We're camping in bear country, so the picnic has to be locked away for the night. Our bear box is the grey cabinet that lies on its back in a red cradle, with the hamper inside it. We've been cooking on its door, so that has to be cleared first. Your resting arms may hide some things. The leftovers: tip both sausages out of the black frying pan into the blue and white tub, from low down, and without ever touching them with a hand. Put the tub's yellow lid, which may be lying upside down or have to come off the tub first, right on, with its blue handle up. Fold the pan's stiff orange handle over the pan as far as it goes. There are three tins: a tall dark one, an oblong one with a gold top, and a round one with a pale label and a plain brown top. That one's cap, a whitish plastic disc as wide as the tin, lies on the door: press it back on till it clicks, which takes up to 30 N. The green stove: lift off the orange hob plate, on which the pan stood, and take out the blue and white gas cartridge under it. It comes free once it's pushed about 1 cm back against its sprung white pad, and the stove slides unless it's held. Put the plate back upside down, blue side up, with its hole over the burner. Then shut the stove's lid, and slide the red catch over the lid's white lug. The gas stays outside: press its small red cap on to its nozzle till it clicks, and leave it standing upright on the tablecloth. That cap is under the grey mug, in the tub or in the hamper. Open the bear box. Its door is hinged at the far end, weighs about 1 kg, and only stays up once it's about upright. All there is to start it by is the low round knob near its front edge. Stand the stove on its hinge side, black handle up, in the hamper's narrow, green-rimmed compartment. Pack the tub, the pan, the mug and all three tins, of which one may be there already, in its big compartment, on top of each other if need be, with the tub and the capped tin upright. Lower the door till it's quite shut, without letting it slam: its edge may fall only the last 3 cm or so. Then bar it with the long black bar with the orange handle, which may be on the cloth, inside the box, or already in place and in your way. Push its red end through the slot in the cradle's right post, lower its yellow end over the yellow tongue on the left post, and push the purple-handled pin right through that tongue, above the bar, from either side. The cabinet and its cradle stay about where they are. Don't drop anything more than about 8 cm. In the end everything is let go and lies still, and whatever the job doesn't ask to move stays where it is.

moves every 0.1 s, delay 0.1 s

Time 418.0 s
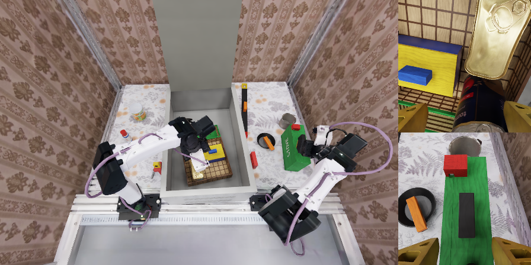C561 R611673331508571570599501489044 L493682322515599508409517461063

L505444516499479480500
L506443516500479480500
L504444517500479479500
L503445517500479479500
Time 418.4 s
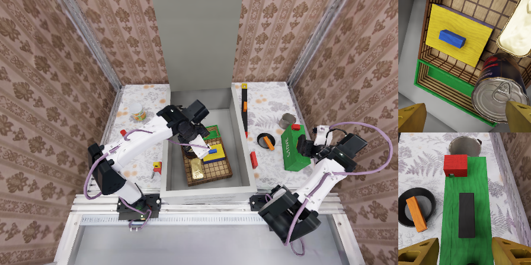C561 R611673331508571570599501489044 L494669331528595515423532445066

L498449516500479478527
L498450517500479478527
L495452516500479477514
L496451519502479476500
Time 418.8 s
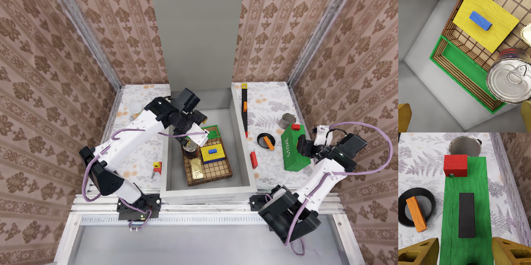C561 R611673331508571570599501489044 L491660338536591521441540430092

L494453519502479475500
L493454520503480475500
L491459518503481476500
L492465515503483478500
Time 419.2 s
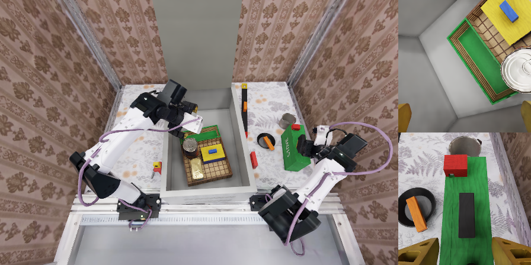C561 R611673331508571570599501489044 L486653345543585530465547419092

L494471511502486480500
L496475508502489483500
L498477507503492485500
L499478505503493486500
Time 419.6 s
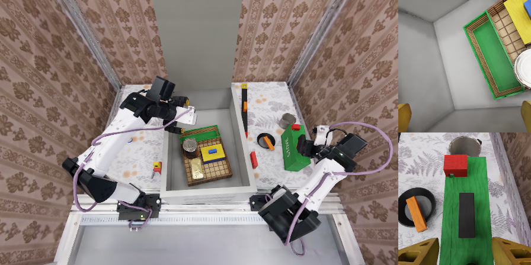C561 R611673331508571570599501489044 L480650349546581537483549414092

L500477504504495487500
L500477504504495488500
L500477504504495488500
L500478503504495488500
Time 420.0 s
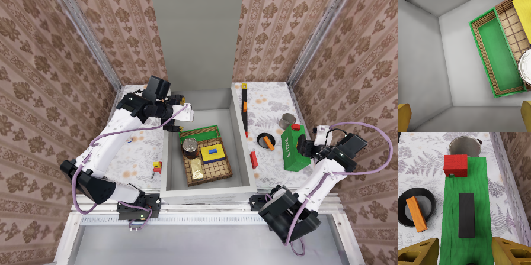C561 R611673331508571570599501489044 L478650351547579539491548413092

L502478502505497489500
L505478500505499490500
L507478499505500491500
L507478499505500491500
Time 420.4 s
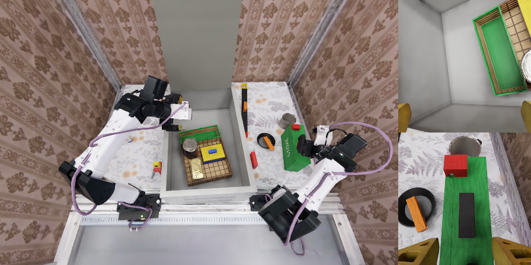C561 R611673331508571570599501489044 L476650352547579540495548413092

L507478499505500491500
L507478499505500491500
L506481499505500493500
L504487500504500495500
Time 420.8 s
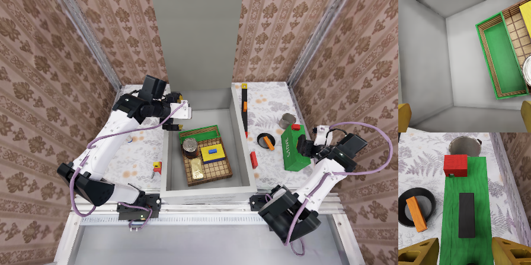C561 R611673331508571570599501489044 L477647352550576542497550414092

L503494501502500497500
L502499501
hold
L500502500
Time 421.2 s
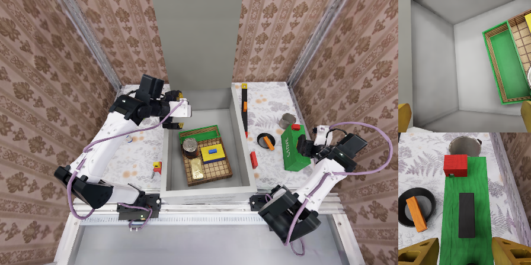C561 R611673331508571570599501489044 L478644352553572544499553415092

L500503500
L500503500
L500503500
hold
hold
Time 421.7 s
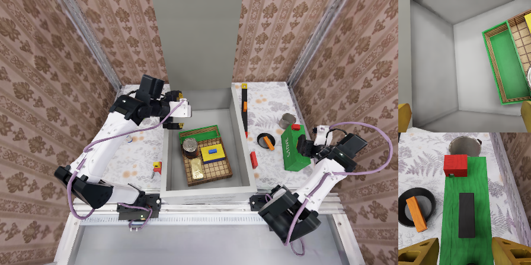C561 R611673331508571570599501489044 L478644352553572544499553415092

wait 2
L488501506498494495500
L476501511497487490500
L465501515496482487500
L463495516497480485500
L465492516498481484500
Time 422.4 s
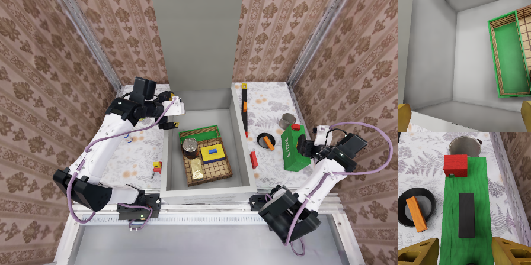C561 R611673331508571570599501489044 L469648355551571548515548413092

L466494516498481483500
L466496515497482484500
L466497515497482484500
L466495516498482484500
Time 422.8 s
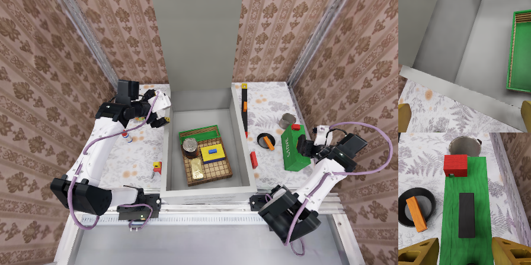C561 R611673331508571570599501489044 L456649360549567557540540418092

L465496515498481484500
L465496515499481484500
L465497516499481484500
L465499517499480485500
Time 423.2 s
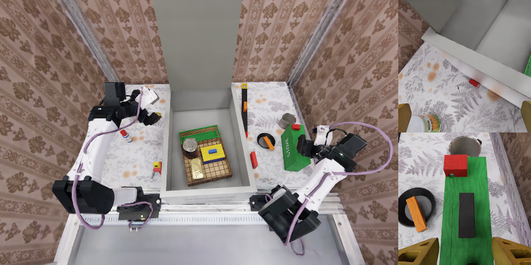C561 R611673331508571570599501489044 L443651365544563564563530428092

L465502519500480486500
L466508521499479487500
L465513522499479487500
L475509519500485491500
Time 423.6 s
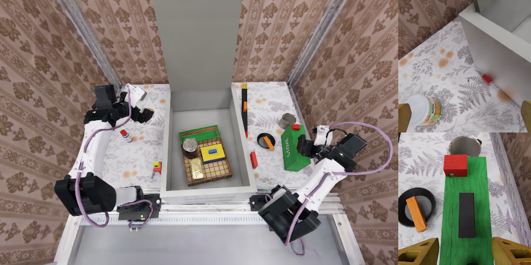C561 R611673331508571570599501489044 L432653370537559572580519443092

L474516521499484492500
L472521524499483493500
L472522522499483495500
L469527523498482496500
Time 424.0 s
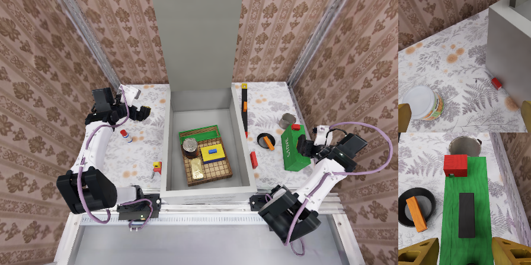C561 R611673331508571570599501489044 L426658374531557576589510456092

L469528524499481497500
L468529525499481497500
L469534525499480498500
L469534526499480499500
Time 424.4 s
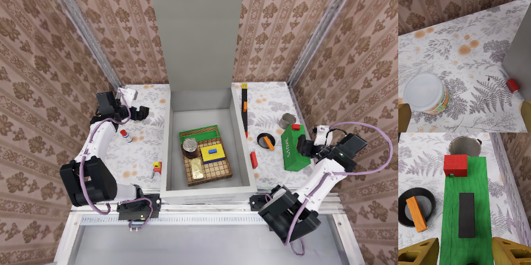C561 R611673331508571570599501489044 L419667379522558578595505469092

L469536526499480499500
L475524521500485500500
L476524520500485500500
L476523519500486501500
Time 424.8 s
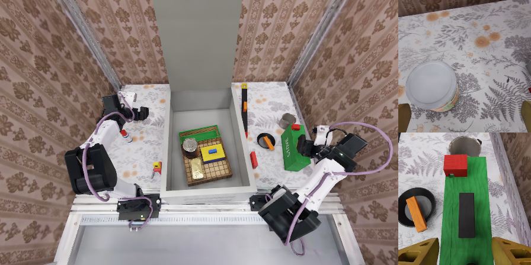C561 R611673331508571570599501489044 L414678384513561578599501483092

L476527519499486501500
L477529516498487501500
L481521512499489501500
L482516511500491501500
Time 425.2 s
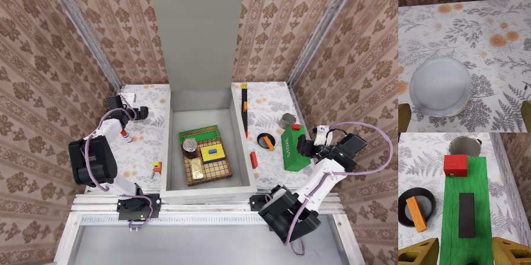C561 R611673331508571570599501489044 L409685389506562578600500493092

L484514510500492501500
L484516510499492502500
L484516508498493502500
L485514508498493502500
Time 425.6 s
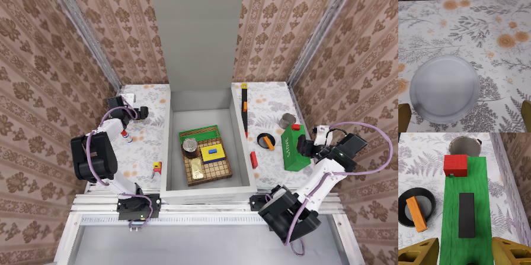C561 R611673331508571570599501489044 L408688391503562578600499497092

L485512508499494502500
L485510509499494502500
L485509509500494502500
L486505509500494502500
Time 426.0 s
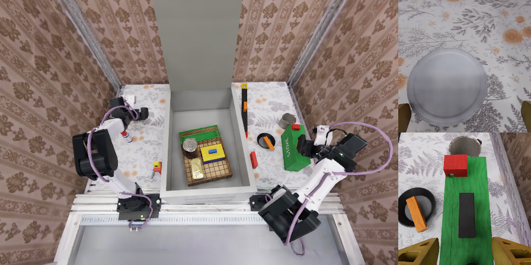C561 R611673331508571570599501489044 L407692391502564577600498499092

L487502508501495502500
L488501508501496502500
L489500508501496502500
L489501508501496503500
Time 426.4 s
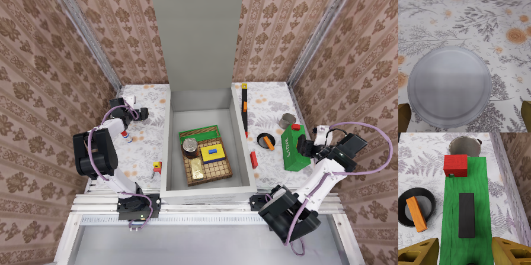C561 R611673331508571570599501489044 L406693391501564577600498501092

L489501507500496503500
L490500507501497502500
L493496506501498502500
L496495504
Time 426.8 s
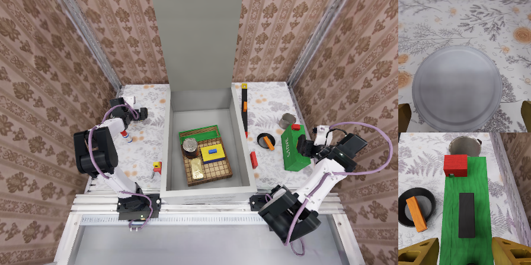C561 R611673331508571570599501489044 L404694392498565576600499503092

L499497502
hold
L501502499
L501502499
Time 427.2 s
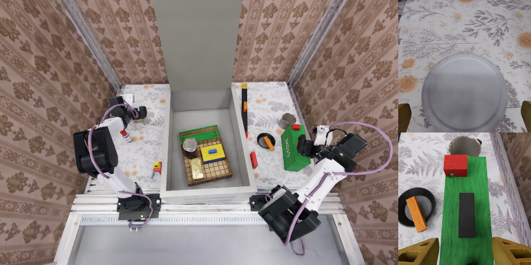C561 R611673331508571570599501489044 L403693393497564577600500504092

L501501499
L501502499
L501501499
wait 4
L500506501500500500500
L500510503501500500500
L500516507
L499519509
L500514506
L500511506
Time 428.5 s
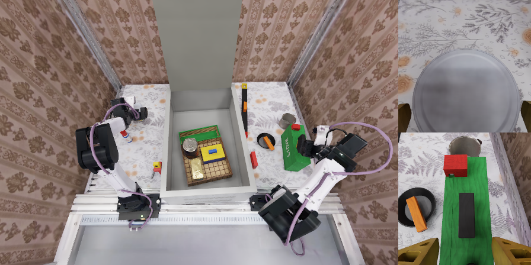C561 R611673331508571570599501489044 L403698395497565576600500504092

L500508507
L500509506
L501510505
L501507505
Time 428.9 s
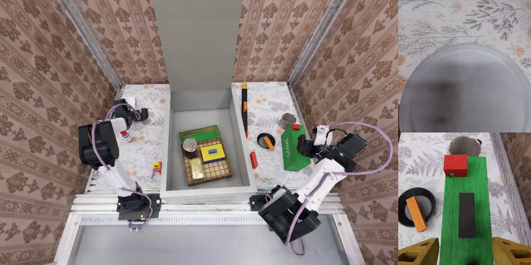C561 R611673331508571570599501489044 L402702396497565576600500504092

L501506506
L502505505
L502506505
L502505506501500500500
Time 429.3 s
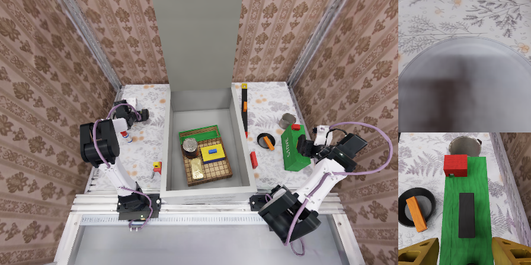C561 R611673331508571570599501489044 L402704397497565576600500504092

L502503506
L502501505
L502497505
L502496505
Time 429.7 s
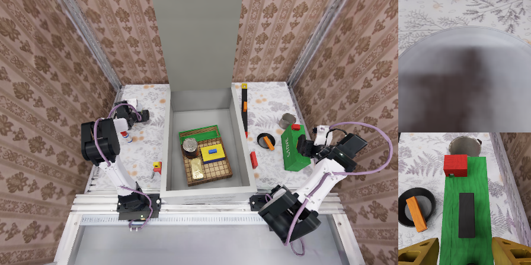C561 R611673331508571570599501489044 L402707398497565576600500504092

L502496505
L502496505
L501496504
L501498502
hold
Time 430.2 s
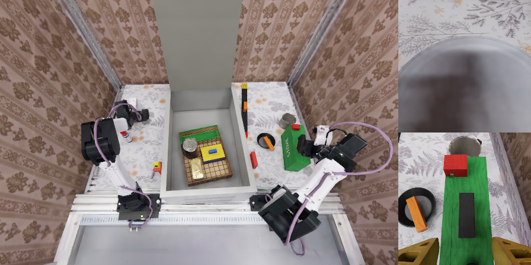C561 R611673331508571570599501489044 L402706398496564577600500505092

hold
hold
hold
L502501499
hold
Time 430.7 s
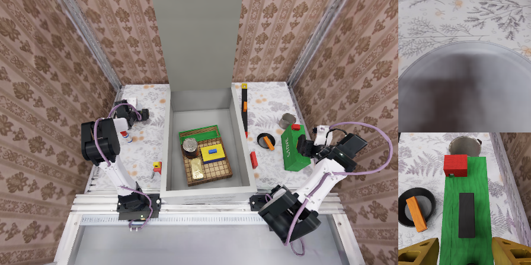C561 R611673331508571570599501489044 L402705399496564577600500505092

hold
hold
hold
L500501499500500500460
L500501499499500500460
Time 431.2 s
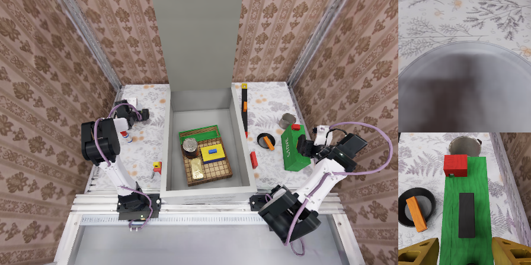C561 R611673331508571570599501489044 L402705399496564577600500505083

L499501499499500500460
L499501499500501500460
L500501499500501500460
L500491499498501500490
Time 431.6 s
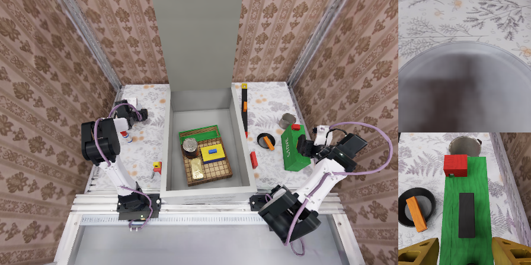C561 R611673331508571570599501489044 L402705399496564577600500505075

L501481499497501500490
L509470483494504499490
L517459466493507499490
L522455455494509499490
L526453455498511499490
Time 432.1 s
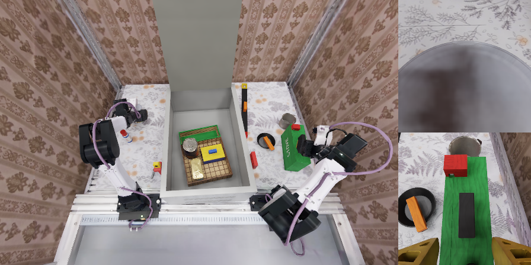C561 R611673331508571570599501489044 L404703393498571571600499504075

L528456459501513499490
L523467472502512499490
L522472469503513499490
L521474466504514499490
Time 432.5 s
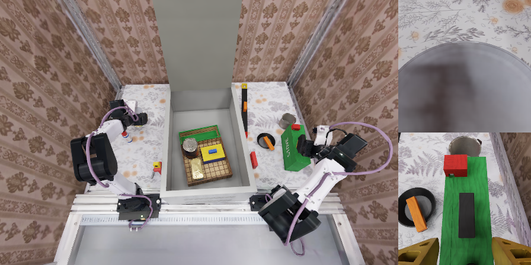C561 R611673331508571570599501489044 L409695382503574567600498498075

L523472458505515499490
L519470470506513499490
L516474470508513499490
L513480467508514499490
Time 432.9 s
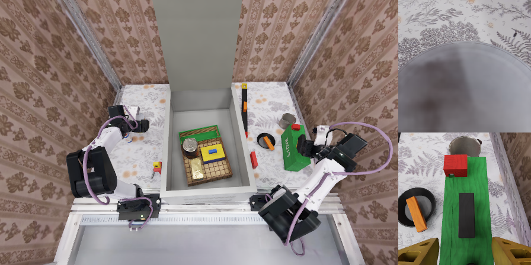C561 R611673331508571570599501489044 L414693370510575565599497488075

L513486457508516499490
L511484468508514499490
L511486470509515499490
L511490468510517499490
